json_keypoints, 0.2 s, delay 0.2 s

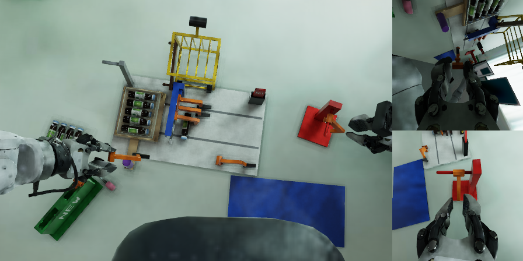R 411 -362 98, 25 80 -55, 94 -34 -8, 21. L 335 193 169, 18 -63 -76, 93 -15 34, 22. Camera 183 5 1028, 24 0 -97, 0 -100 0
{"right": {"points": [381.0, -458.5, 163.9, 391.7, -355.4, 100.0, 429.7, -369.4, 96.8]}, "left": {"points": [313.7, 268.4, 260.3, 354.6, 190.0, 176.4, 315.3, 196.5, 161.9]}}

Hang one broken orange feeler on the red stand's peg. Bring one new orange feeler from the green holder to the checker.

{"right": {"points": [373.6, -473.6, 200.1, 383.1, -371.2, 135.0, 422.2, -385.1, 132.0]}, "left": {"points": [313.8, 268.3, 260.1, 348.2, 191.0, 173.9, 321.7, 195.4, 164.1]}}
